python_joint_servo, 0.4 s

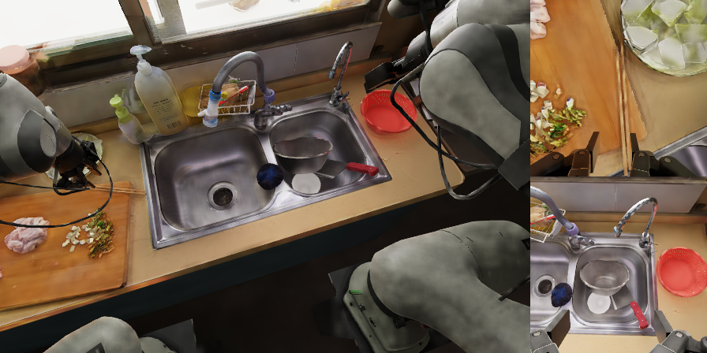R joints -4 -63 -8 -161 -3 125 -10, 347 -359 558, 47 0 -88, 2 -100 1, 88. L joints 23 4 -17 -141 4 147 -60, 483 346 287, 4 2 -100, 88 -48 2, 35. Camera 2 3 978, 45 -14 -88, -29 -96 0
right.servo_j([-0.063, -1.098, -0.139, -2.810, -0.056, 2.188, -0.175])
right.gripper.move(0.088)
left.servo_j([0.393, 0.071, -0.303, -2.468, 0.073, 2.565, -1.051])
left.gripper.move(0.035)

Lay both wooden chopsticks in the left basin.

left.servo_j([0.389, 0.153, -0.297, -2.411, 0.096, 2.554, -1.130])
